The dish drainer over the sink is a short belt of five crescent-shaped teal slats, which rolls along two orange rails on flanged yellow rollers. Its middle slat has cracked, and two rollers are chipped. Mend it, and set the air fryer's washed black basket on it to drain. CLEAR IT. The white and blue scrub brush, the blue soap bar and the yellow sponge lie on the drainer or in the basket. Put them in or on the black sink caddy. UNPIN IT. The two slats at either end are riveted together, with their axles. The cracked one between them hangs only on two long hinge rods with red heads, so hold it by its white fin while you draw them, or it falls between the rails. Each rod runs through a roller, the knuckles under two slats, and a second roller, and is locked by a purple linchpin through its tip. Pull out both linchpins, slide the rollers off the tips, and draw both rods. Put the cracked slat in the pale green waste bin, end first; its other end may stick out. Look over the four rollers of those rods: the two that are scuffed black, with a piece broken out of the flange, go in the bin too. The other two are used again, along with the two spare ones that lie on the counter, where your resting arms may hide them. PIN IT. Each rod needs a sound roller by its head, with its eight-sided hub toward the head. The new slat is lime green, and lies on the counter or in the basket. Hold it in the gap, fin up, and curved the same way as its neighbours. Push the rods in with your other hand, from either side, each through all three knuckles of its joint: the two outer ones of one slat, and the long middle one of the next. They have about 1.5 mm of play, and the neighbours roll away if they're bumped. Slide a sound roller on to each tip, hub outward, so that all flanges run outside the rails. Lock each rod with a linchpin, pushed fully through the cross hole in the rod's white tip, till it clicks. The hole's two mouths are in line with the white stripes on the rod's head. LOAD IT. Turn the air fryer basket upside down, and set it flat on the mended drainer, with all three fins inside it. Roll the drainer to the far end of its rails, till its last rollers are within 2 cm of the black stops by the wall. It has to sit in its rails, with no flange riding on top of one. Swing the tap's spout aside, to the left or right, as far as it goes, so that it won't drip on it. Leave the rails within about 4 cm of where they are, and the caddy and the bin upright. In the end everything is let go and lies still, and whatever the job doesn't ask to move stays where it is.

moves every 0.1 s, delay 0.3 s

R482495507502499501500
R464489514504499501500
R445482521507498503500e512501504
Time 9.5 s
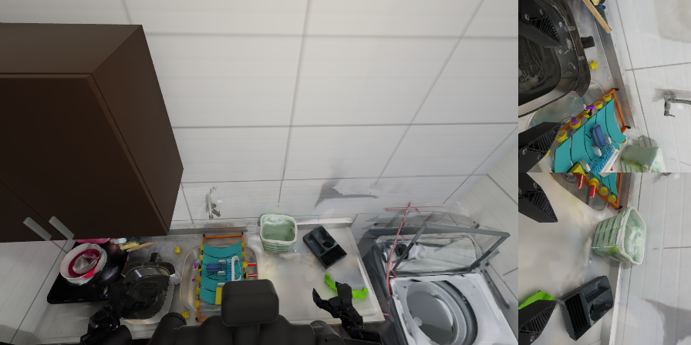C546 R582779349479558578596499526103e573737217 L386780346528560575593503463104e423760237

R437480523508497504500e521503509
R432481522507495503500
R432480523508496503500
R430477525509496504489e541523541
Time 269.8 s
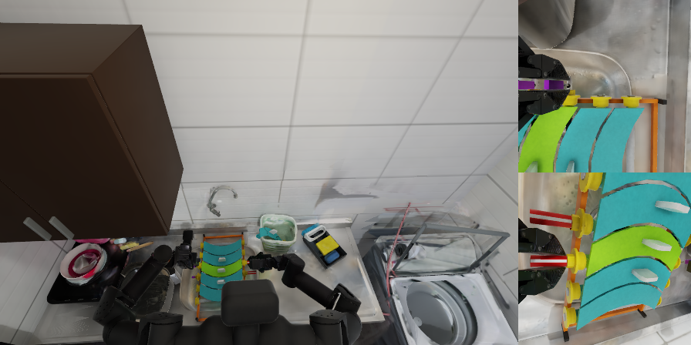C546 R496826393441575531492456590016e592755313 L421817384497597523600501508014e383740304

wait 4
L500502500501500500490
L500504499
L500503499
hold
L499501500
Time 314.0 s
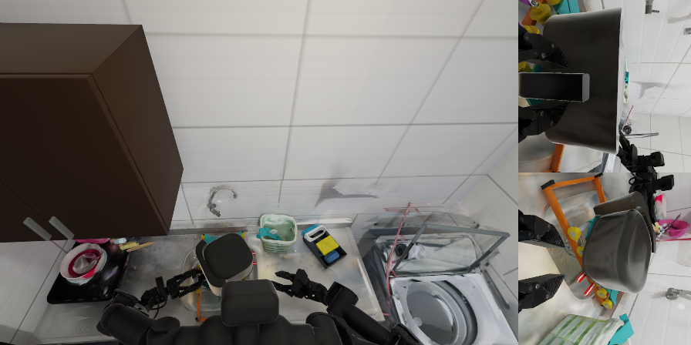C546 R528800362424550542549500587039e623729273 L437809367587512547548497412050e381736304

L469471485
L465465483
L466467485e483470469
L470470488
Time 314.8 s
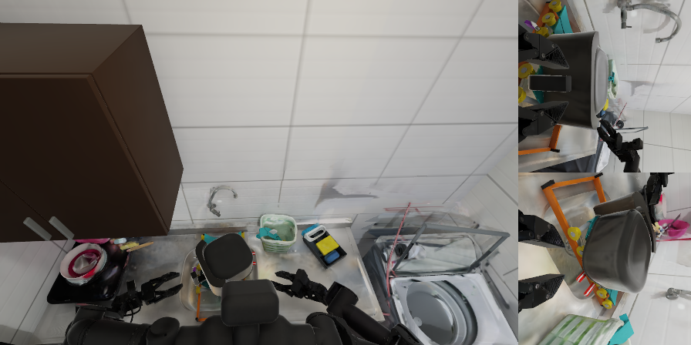C546 R528800362424550542549500587039e623729273 L416789355587513547548497412050e369719290

hold
hold
hold
hold
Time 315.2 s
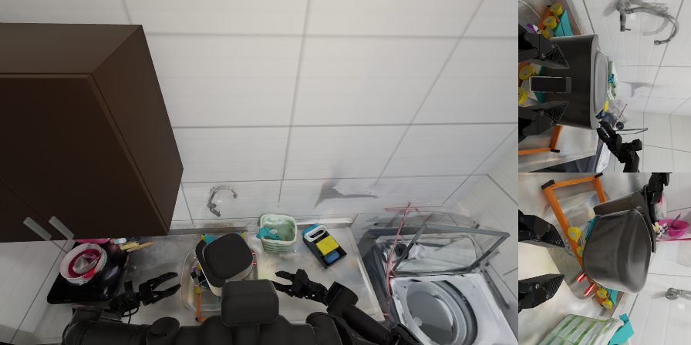C546 R528800362424550542549500587039e623729273 L415789355587513548548497413050e369718288

hold
hold
hold
hold
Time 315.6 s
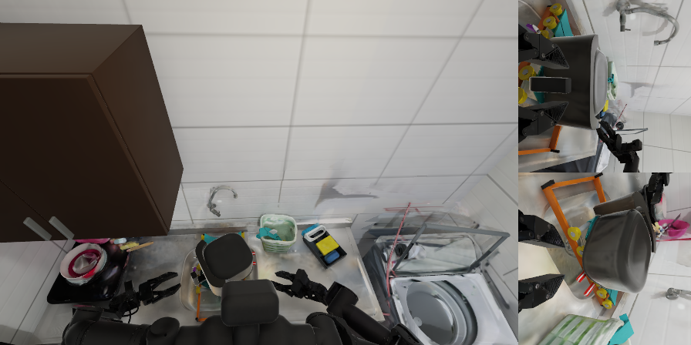C546 R528800362424550542549500587039e623729273 L415789355587513548548497413050e369718288

hold
hold
hold
hold
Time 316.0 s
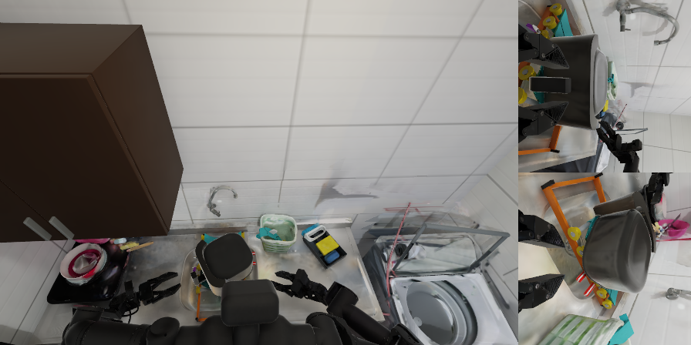C546 R528800362424550542549500587039e623729273 L415789355587513548548497413050e369718288

done
